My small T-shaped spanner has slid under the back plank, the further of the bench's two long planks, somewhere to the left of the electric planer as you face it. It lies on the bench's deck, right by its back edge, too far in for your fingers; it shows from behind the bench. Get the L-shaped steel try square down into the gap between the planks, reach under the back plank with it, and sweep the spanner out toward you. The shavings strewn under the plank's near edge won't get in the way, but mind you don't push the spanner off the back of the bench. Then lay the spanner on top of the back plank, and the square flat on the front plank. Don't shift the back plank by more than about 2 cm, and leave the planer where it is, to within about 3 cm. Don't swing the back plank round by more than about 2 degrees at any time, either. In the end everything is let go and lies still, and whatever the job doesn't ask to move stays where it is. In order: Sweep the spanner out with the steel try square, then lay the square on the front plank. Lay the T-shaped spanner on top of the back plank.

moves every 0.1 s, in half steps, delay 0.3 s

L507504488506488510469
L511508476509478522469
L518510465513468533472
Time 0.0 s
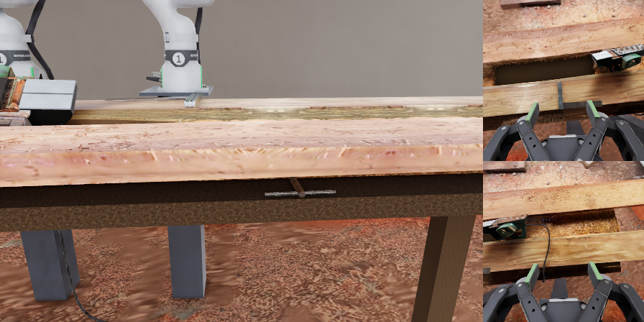C518 R281432472500588452400498497085e292391622 L460438477501589455400500498086e438388624

L522508455516462537482
L524506449518460539492
L524506447518458539500
L526508445518458539500
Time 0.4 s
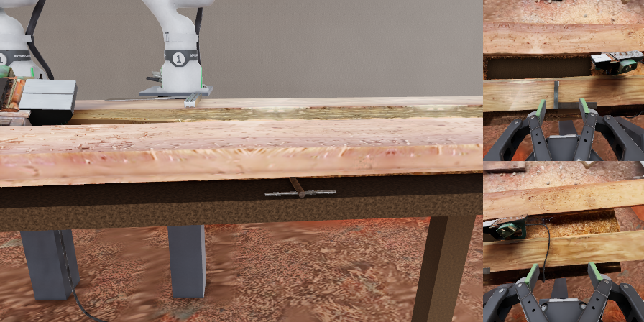C518 R281432472500588452400498497085e292391622 L461440475496590457401490488059e438385620

L526508447520460539500
L528510445520460539500
L528510445520460539500
L531512443520458539500
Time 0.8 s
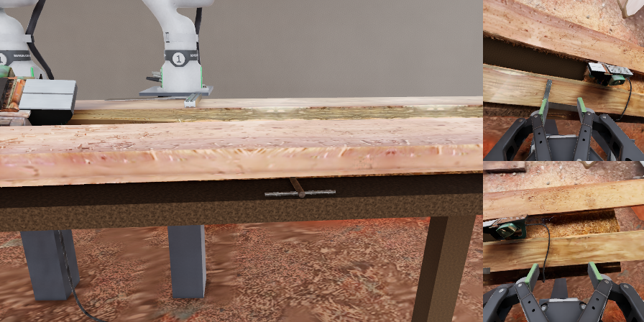C518 R281432472500588452400498497085e292391622 L464442469487592462409474468055e440376609

L531514441518458539500
L533516441518460539500
L535518442518460539500
L537520440518460541500
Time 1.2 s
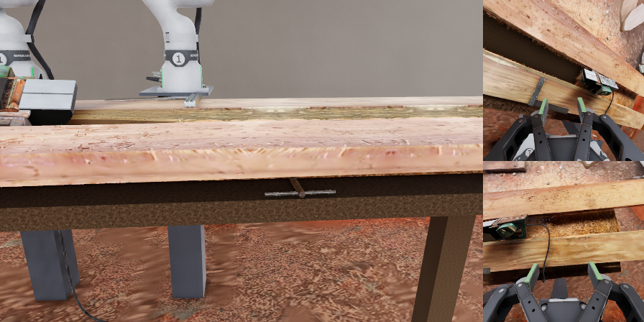C518 R281432472500588452400498497085e292391622 L468445461477591466424461448055e443369596

L539522438518460541500
L541524436518460539500
L543528434518460539500
L543530432516462539500
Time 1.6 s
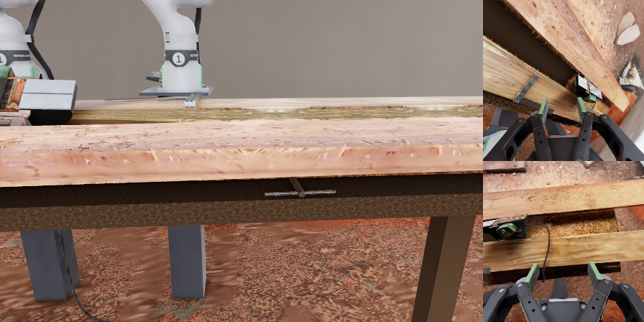C518 R281432472500588452400498497085e292391622 L473449455468589466442454433055e446365584

L545532432516462539500
L547534432516462539500
L549536432516462539500
L553538432514462541500
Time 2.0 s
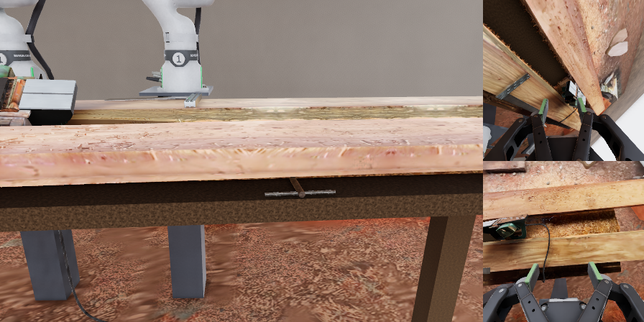C518 R281432472500588452400498497085e292391622 L480455446458584465470450419055e450364568

L557542435514462541500
L565546439514462539500
L569550441514462539500
L550532454511474529500
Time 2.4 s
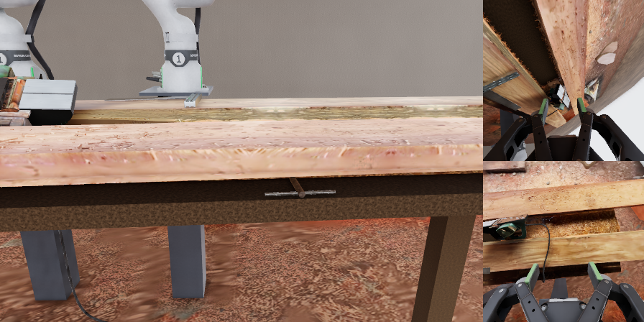C518 R281432472500588452400498497085e292391622 L487462438449577461496453412055e454365553

L552534454509474528500
L554534452509470530500
L544522462507476526500
L550532462507476528500
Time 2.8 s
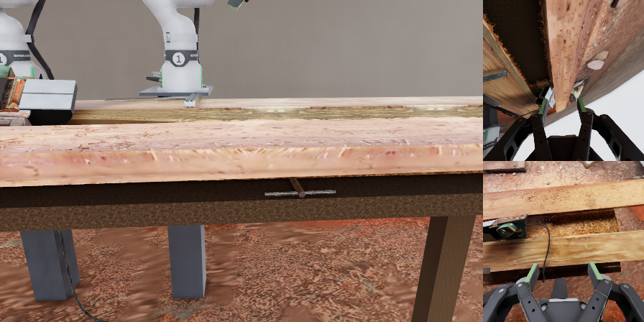C518 R281432472500588452400498497085e292391622 L496471432445571456520459411055e458369539

L556538460507472530500
L548530466505478526500
L554540466505476528500
L558544465507474530500
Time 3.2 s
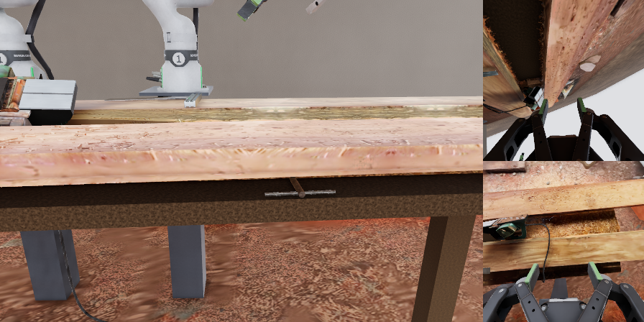C518 R281432472500588452400498497085e292391622 L502476428442565450537466413055e462374530

L549534468505478526500
L553542468505476528500
L555546468505474530500
L549538470503478528500
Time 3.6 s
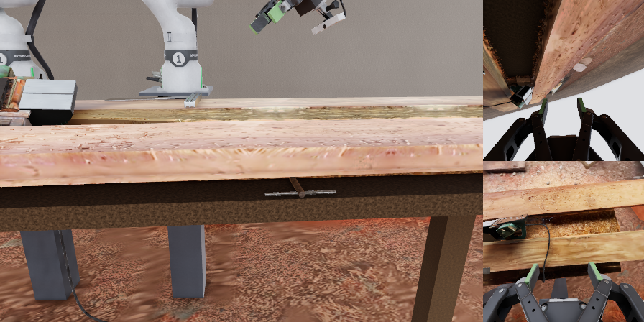C518 R281432472500588452400498497085e292391622 L510484425442559444552475419055e467379522

L553546472503476530500
L557550471501474532500
L549542472501478526500
L547550474497478526500
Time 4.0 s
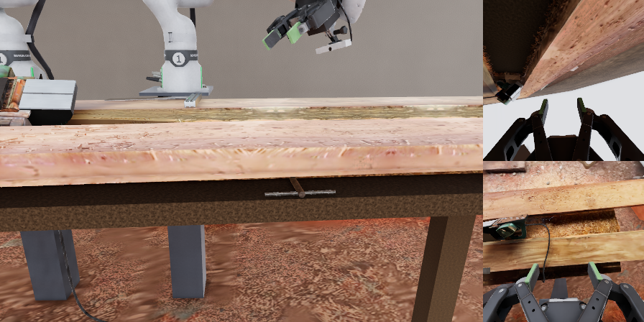C518 R281432472500588452400498497085e292391622 L517492422442553438565484426055e473386517

L547558474495478528500
L535542476493482524500
L529548481491486520500
L525546481487486517500
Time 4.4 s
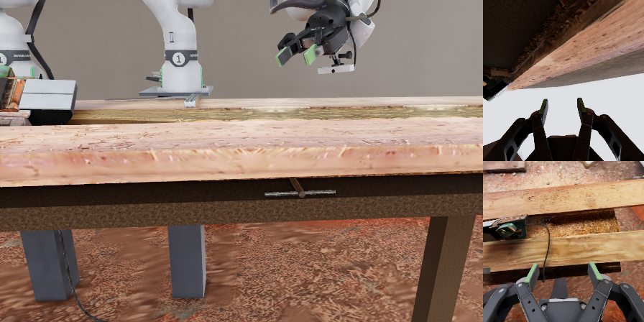C518 R281432472500588452400498497085e292391622 L524500420444547431575494435055e479394512

L521544483485488515500
L517530485487492511500
L515526487488494507500
L513518487486496505500
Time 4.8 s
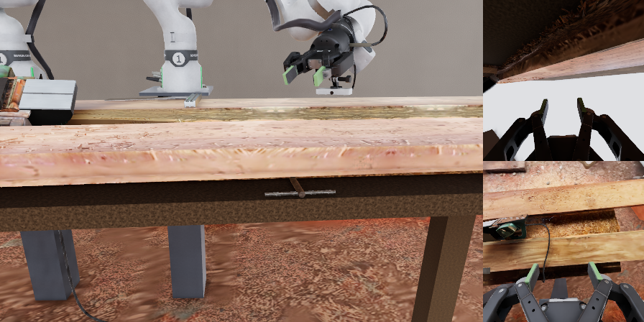C518 R281432472500588452400498497085e292391622 L528509419447540425581500442055e485401510

L511516488486496503500
L510514490486496503500
L510512490486496503500
L510510490488496503500
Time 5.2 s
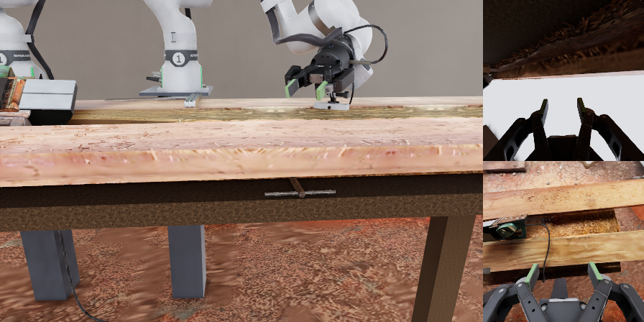C518 R281432472500588452400498497085e292391622 L529515419448535422584502445055e488406509

L508510490488496503500
L508510490488496503500
L508504490488498501500
L508500490490500502500
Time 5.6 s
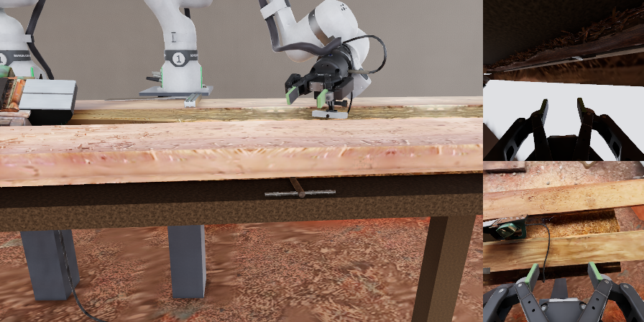C518 R281432472500588452400498497085e292391622 L529519419450532420585502447055e490409509

L508494490492500500500
L506490490492500500500
L506490492492500500500
L506490492492500500500
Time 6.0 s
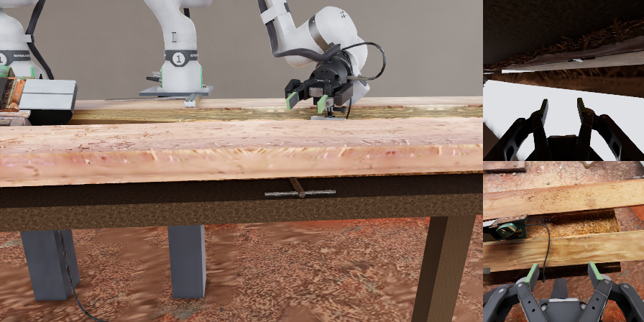C518 R281432472500588452400498497085e292391622 L530521419450530419586502448055e491411508

L504492494494500500500
L504496496
hold
hold
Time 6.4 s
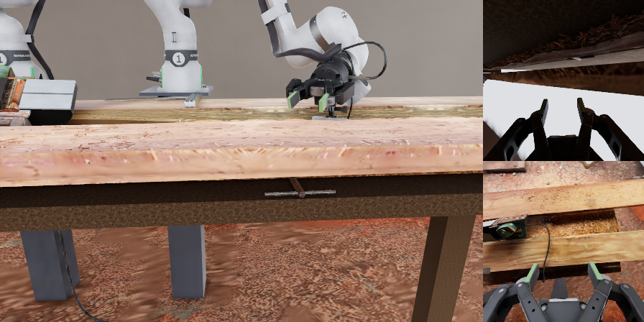C518 R281432472500588452400498497085e292391622 L530520418450529418586501448055e492411509

hold
hold
hold
hold
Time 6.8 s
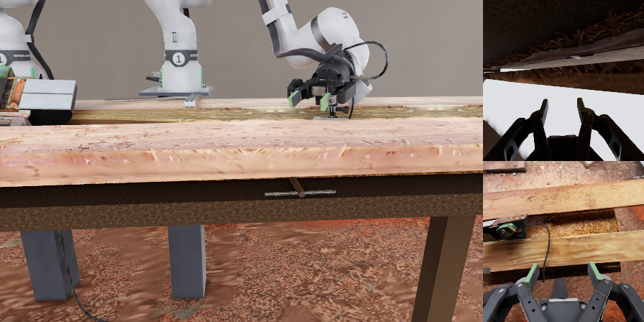C518 R281432472500588452400498497085e292391622 L531520417450527418586500448055e492411509

L490456506508508494500
L481412511517514489500
L463384520521526483500
L449370526527530481500
L416400534525538479500
L392434541521546479500
L370472546517552479500
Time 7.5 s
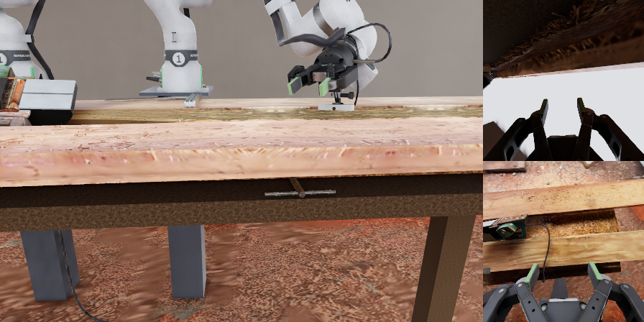C518 R281432472500588452400498497085e292391622 L529510417445533423580497441055e489406510

L360496548513558479500
L360504552509562478500
L365504554507566478500
L375500558503566478500
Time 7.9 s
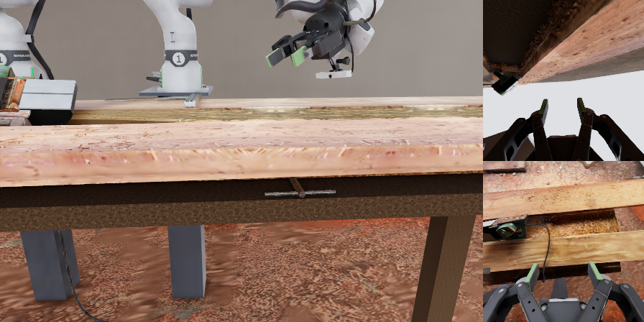C518 R281432472500588452400498497085e292391622 L515500420432544442563494422055e482396512

L383496559501566478500
L395494563501566480500
L403492568501568480500
L413492572501568482500
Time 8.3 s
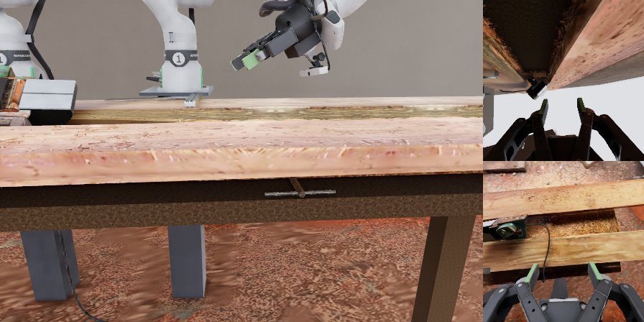C518 R281432472500588452400498497085e292391622 L495502425421553468533491406055e476394510

L421492572499570482500
L431494571499570482500
L439496569499570484500
L449498568499570484500
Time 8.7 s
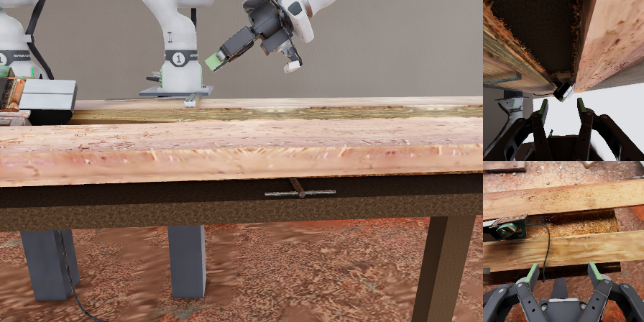C518 R281432472500588452400498497085e292391622 L480503433419559496498489401055e470392508

L457498566499570484500
L467500563499570486500
L473498561499570486500
L481498555499570488500
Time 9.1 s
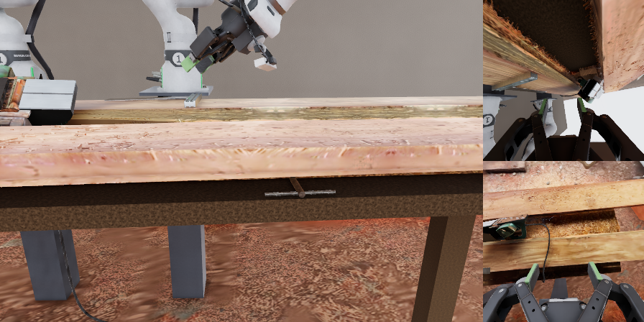C518 R281432472500588452400498497085e292391622 L470505442427564523462489408055e464391507

L488498551499568488500
L494498546499566488500
L500498540501566488500
L506498534500564490500
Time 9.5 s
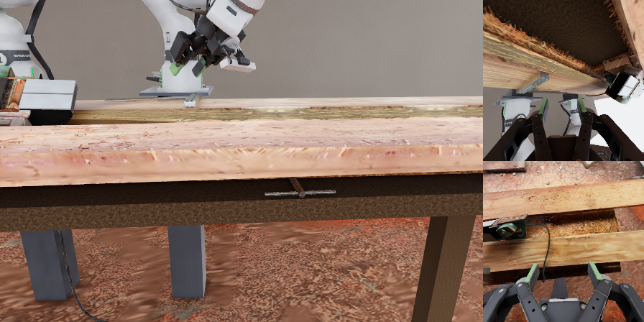C518 R281432472500588452400498497085e292391622 L465507450442568545432491427055e459391506

L511498529500562490500
L515500523500560490500
L517502521500560490500
L517504517500556490500
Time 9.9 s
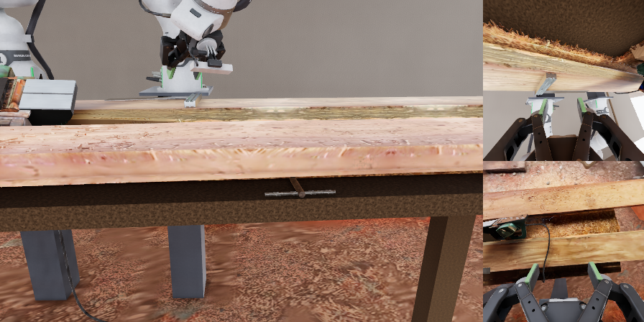C518 R281432472500588452400498497085e292391622 L464509455462570561412494453055e454391504

L515506515500550490500
L514508511498540492500
L514508509498532492500
L514504507498520494500
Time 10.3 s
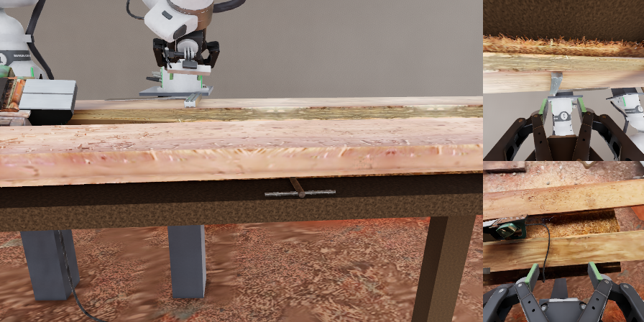C518 R281432472500588452400498497085e292391622 L465509458483570570402496479055e450391504

L512502507498514494500
L512500505496508496500
L510500502496508496500
L510500502496506494500
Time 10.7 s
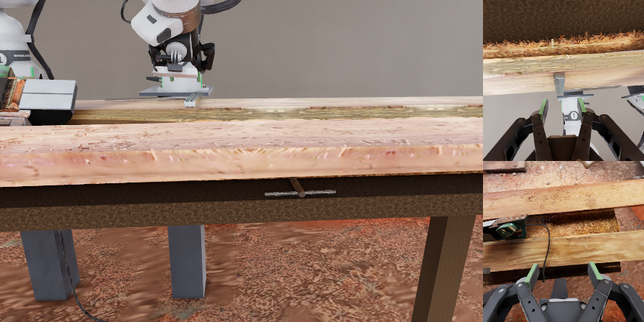C518 R281432472500588452400498497085e292391622 L465510459493569572400498492055e447391503

L510500502496506494500
L506498504496504496500
L502494504
L502492504
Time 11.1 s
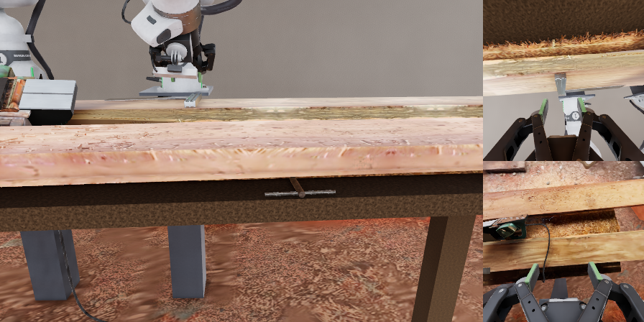C518 R281432472500588452400498497085e292391622 L466511459494570572400498494055e447391503

L502490504
L502492502
L500496502
hold
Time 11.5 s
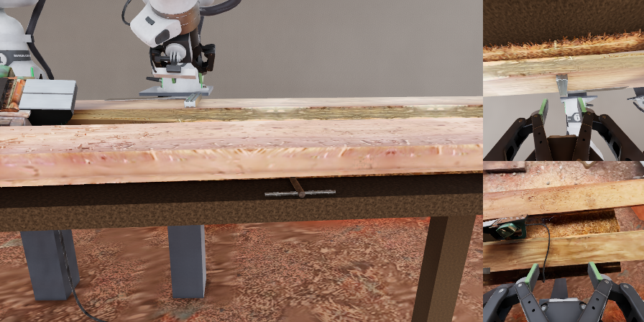C518 R281432472500588452400498497085e292391622 L466511459497570571400499496055e447391504

hold
hold
hold
hold
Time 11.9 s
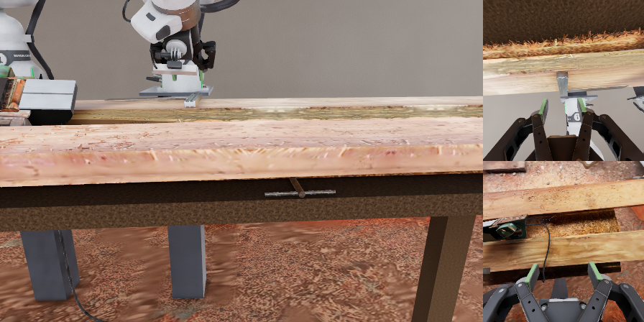C518 R281432472500588452400498497085e292391622 L466510460497571571400499496055e447390505

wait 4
L499526512
L499552528
L498570542
L498580550
L496568544
L496552536
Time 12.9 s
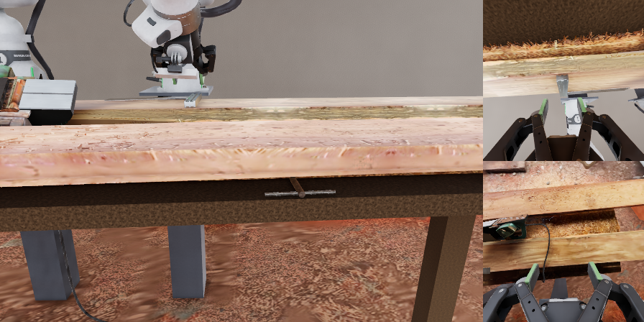C518 R281432472500588452400498497085e292391622 L466514461497571570400500496055e446390505

L495534526
L495524520
L495514512
L496508506
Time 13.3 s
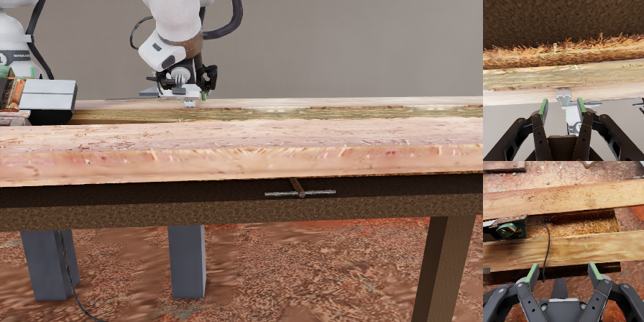C518 R281432472500588452400498497085e292391622 L467523468497571571400500496055e446391503

L496504502
L496502500
L496502500500500500460
L496502500500500500460
